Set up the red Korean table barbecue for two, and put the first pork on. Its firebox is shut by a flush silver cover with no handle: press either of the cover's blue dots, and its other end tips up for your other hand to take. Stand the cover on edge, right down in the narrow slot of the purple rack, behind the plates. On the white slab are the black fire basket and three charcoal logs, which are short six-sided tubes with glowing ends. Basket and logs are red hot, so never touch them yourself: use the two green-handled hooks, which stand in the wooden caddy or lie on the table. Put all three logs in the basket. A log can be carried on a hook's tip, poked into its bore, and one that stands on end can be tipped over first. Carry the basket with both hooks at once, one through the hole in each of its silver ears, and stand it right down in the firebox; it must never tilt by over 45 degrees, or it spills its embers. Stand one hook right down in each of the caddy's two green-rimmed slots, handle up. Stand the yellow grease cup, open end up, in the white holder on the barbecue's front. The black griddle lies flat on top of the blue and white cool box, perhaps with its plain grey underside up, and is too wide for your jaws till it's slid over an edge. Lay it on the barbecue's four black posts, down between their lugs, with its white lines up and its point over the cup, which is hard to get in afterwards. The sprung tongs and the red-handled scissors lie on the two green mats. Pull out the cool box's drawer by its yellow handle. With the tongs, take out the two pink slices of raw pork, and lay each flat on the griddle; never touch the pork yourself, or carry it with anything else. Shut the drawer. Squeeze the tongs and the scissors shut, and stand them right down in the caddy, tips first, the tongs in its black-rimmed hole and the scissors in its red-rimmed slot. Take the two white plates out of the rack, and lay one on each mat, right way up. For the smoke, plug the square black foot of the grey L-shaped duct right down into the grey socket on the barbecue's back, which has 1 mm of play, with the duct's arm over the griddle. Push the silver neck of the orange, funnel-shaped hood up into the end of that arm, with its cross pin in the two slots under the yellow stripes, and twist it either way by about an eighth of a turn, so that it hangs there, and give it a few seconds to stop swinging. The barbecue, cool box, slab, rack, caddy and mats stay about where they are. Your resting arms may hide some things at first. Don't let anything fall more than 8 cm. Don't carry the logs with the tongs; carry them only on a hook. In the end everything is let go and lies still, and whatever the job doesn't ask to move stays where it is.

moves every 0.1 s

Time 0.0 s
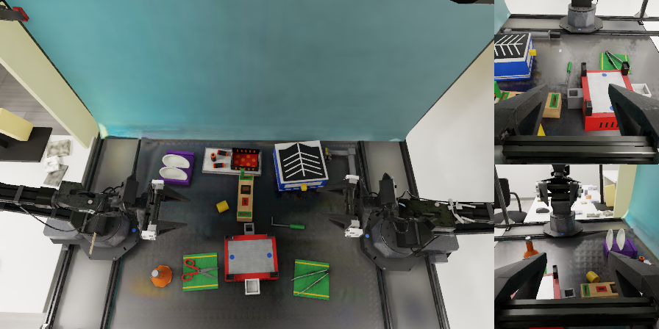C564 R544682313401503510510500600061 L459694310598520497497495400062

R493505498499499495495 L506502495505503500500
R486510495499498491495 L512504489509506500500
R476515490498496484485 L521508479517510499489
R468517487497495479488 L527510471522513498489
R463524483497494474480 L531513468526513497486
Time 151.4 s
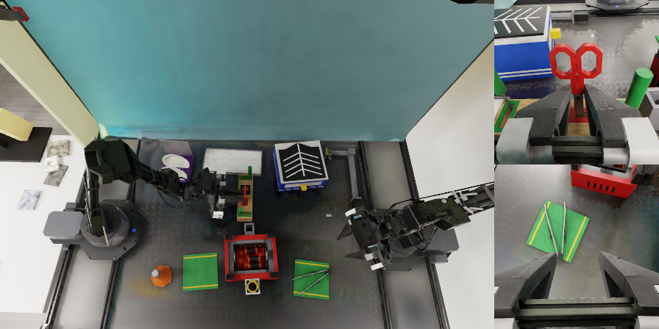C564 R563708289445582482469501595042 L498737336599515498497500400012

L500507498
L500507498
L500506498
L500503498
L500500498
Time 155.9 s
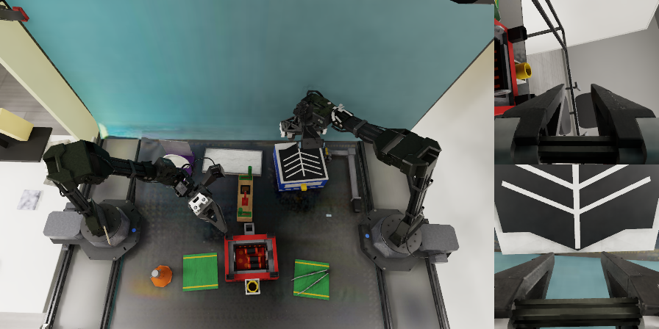C564 R546734389501600496400500492046 L483709302569499428484402487026

R500490501 L515494482489513515500
R499490500 L514495487492509510500
R500491500 L509496494496504505500
R499490499 L506496500
R500491500 L504496503
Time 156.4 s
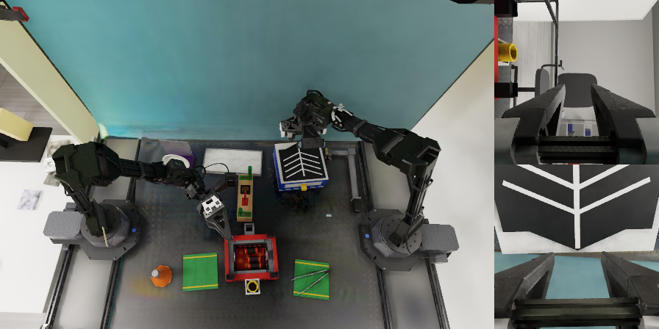C564 R545734389501600495400500491046 L487708296559501419501400500026

R500491500 L503497503
R499492500 L503496503
R500494500 L503496503
R499496501 L503497503
L502498503
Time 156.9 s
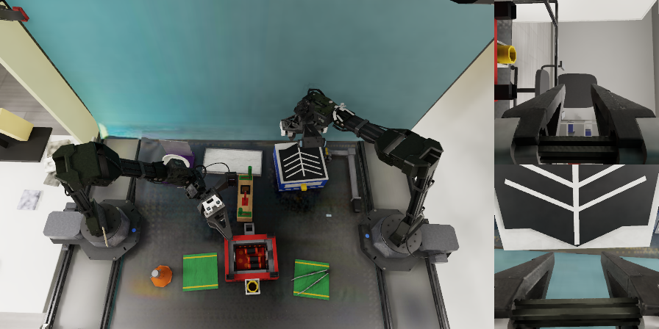C564 R545732389500600496400499491046 L488708296559501419501400499026

L501499501
L501499502
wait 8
R501504499
R500507499
R501507499
R502511497500499499500
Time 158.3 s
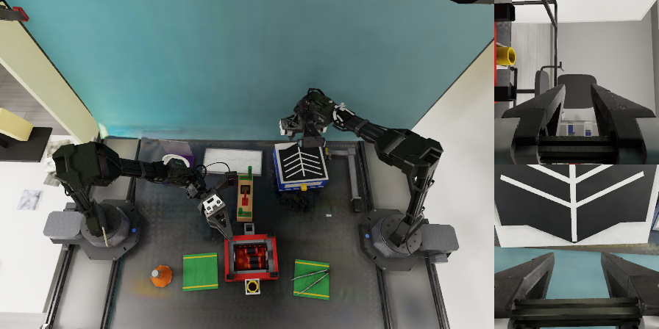C564 R545732390499600498400498491046 L488707296559500419500400499026

R502513497
R503512497
R503513496
R502516495498499498500
R502515495498499498500
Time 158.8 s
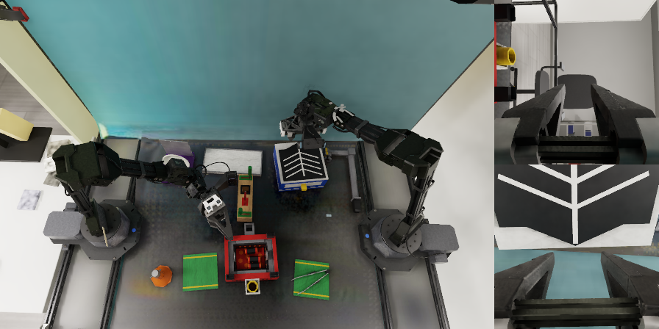C564 R545733390498600499400498490046 L488707297559500419500400499026

R502514495498500497500
R503513495498500497500
R502513495497500497500
R502513494497500498500
R502513494497499498500
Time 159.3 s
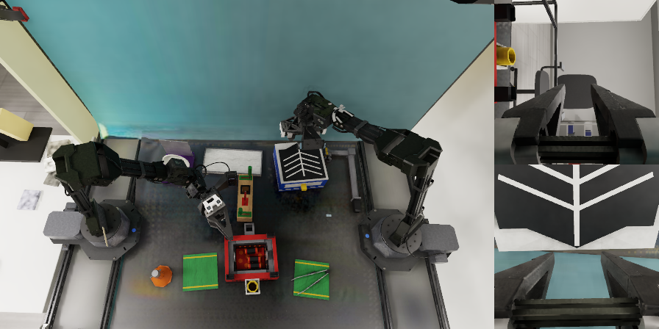C564 R545735390499600498400499490046 L488707297559500419500400499026

R501509495
R500503496
R499499495500500500500
R499495494501500501500
R498492494
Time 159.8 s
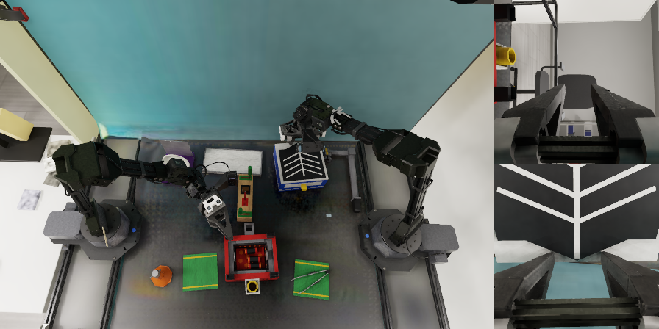C564 R545737387501600497401500489046 L488707297559500419500400499026

R498488495502500502500
R500489495
R500491493
R500492493
R499493492
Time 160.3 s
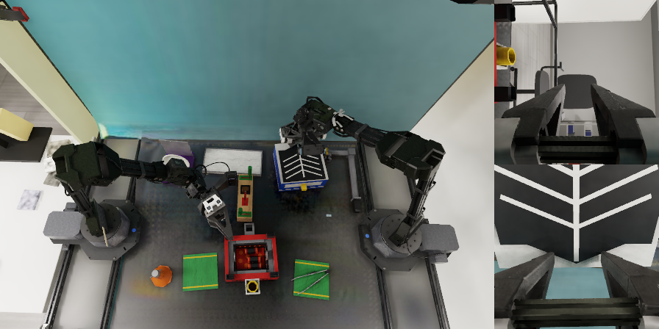C564 R545736385500600497401500489046 L488707297559500419500400499026

R500493492
R500493493
R500493493
R500493492
R500494493
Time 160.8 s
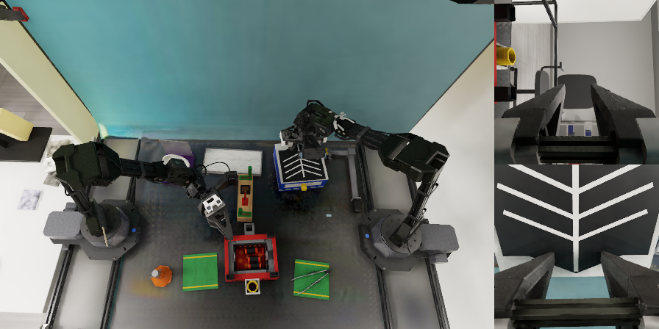C564 R545736381500600498401500489046 L488707297559500419500400499026

R502496494
R502499495500500501500
R502500495500501500500
R503503494
R503503494
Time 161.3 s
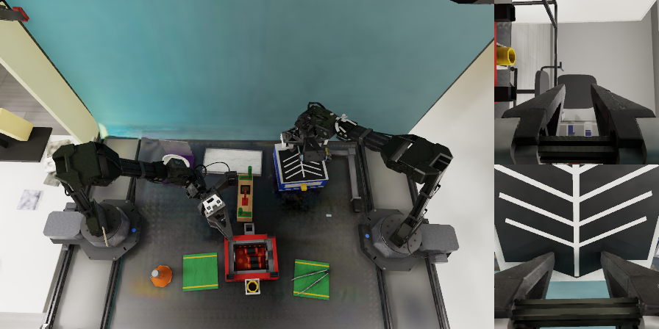C564 R546736380499600499401499490046 L488707297559500419500400499026

R502502496
R502503496
R502502497
R501502496
R501502496
R502502497
R502502496
R502502497
R502503496
R501500504
R500497510
R501497512
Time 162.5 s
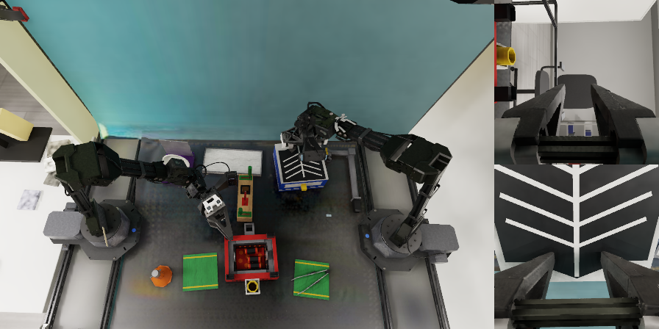C564 R546736380500600498401500490046 L488707296559500419500400499026

R500496516
R500498516
R500498516
R500498516500501500500
R500498512
